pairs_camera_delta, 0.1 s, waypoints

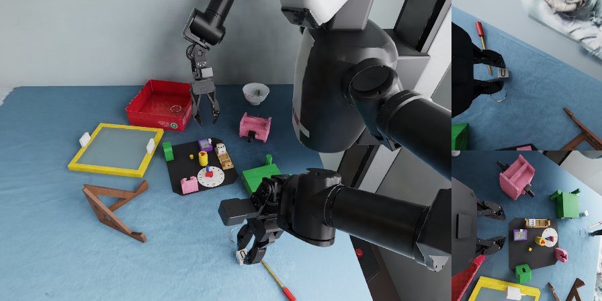R -70 -106 1073, 12 93 34, -95 20 -22, 44. L 47 273 733, -31 77 56, -36 -64 68, 28. Camera 724, 0 -73 -68

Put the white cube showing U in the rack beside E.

R: rotation rx=+0.1 ry=-0.1 rz=-0.1 grip=+1 | L: position x=-2 y=-10 z=-11 rotation rx=-0.4 ry=-0.5 rz=+0.3 grip=-28
